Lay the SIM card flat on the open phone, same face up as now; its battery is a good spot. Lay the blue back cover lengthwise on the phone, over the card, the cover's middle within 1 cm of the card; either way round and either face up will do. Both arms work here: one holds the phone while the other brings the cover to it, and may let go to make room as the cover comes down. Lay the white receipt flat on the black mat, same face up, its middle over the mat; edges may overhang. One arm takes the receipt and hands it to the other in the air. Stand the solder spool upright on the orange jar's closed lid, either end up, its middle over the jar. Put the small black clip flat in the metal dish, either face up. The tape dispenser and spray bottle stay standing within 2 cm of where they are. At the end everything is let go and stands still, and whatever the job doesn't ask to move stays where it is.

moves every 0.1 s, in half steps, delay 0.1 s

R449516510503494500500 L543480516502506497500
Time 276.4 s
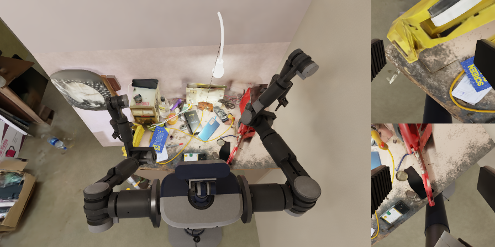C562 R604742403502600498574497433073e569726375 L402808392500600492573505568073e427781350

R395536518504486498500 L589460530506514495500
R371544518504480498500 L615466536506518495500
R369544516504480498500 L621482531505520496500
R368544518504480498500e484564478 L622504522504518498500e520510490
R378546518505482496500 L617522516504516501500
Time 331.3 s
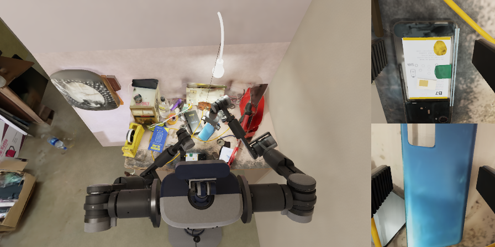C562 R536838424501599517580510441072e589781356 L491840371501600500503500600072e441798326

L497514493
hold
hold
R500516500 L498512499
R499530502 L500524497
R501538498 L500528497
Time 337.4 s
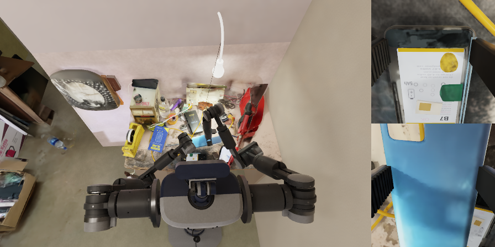C562 R528827387505600503509502400071e571788340 L491847370500600500504500600068e438801323

R467560399493530510500e513552428
R472576406
R484576437
R494568468
R501538488e528512496
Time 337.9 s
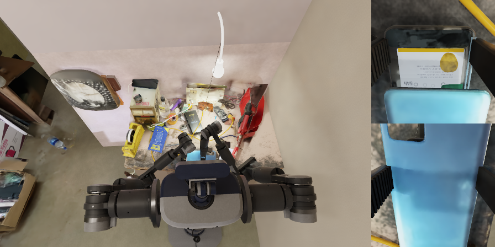C562 R521843370500600500497500400071e572799325 L491847370500600500504500600068e438801323

R503512492e523504509
R505500506
hold
hold
hold
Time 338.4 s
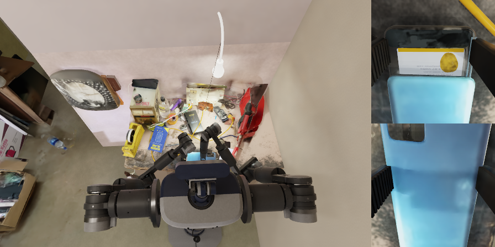C562 R522845369501600499496499400071e575800325 L491847370500600500504500600068e438801323

hold
L500502500500500500514
L500502500500500500507
L500500500500500500506
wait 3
L497476500
L493450500
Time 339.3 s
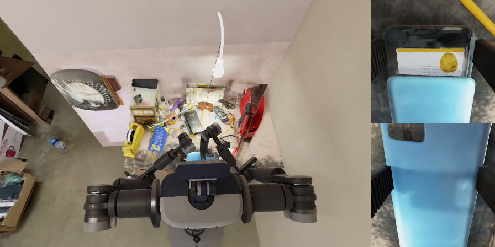C562 R522845369501600499496499400071e574799325 L490847369499600499504501600072e438801325

R474500498 L468440516
R447498498e482480524 L442440532
R435494497e478474531 L429442547
R440494504 L430444555
R462502502 L433446562e451470561
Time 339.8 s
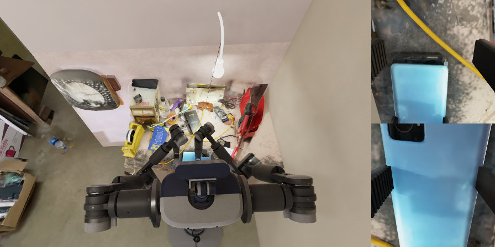C562 R511845369501600499496499400071e571796329 L477832377500600499503501600072e434796332

R486510499 L433448565e443464565
R498512499500500500514e520500517 L428448569
R501508498e525498523 L432448567
R505508506 L461468541
R503508502 L487488515e468484521
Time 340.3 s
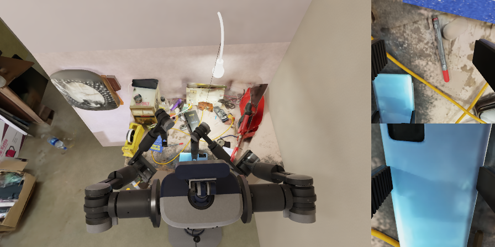C562 R508847368501600499496500400073e571794331 L462819392500600500502500600072e425789344

R503504500 Le475492511
R500502500e510498510 L492500504
Re509498509
hold
hold
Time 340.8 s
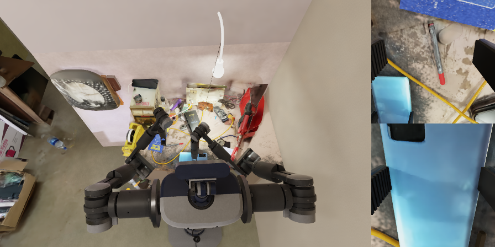C562 R508847369500600500496500400074e572794333 L461820391500600499503501600072e421788346

hold
R502486501
R502470501
R506440512
R512414521e499468546
R513402529e497460555
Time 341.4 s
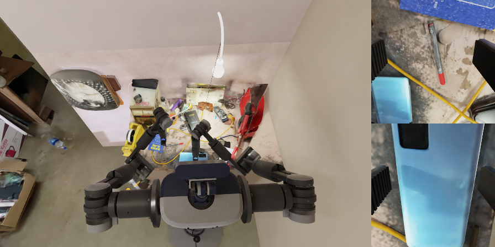C562 R510837369502600498496498400074e571791337 L461820391500600499503501600072e421788346

R515400533
R506442522
R499482509
hold
hold
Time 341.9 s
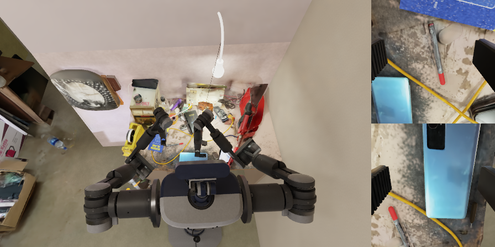C562 R513824374501600500495500400074e570785344 L461820391500600499503501600072e421788346

hold
hold
hold
hold
hold
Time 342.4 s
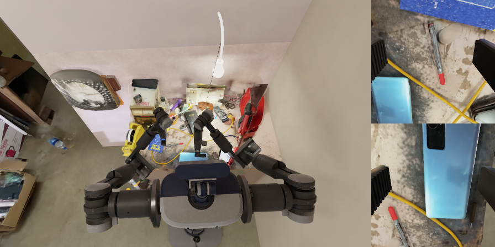C562 R513824374501600500496500400074e570785344 L461820391500600499503501600072e421788346

hold
hold
hold
hold
hold
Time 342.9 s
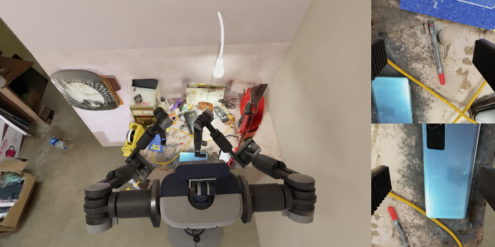C562 R513824374501600500496500400074e570785344 L461820391500600499503501600072e421788346

done
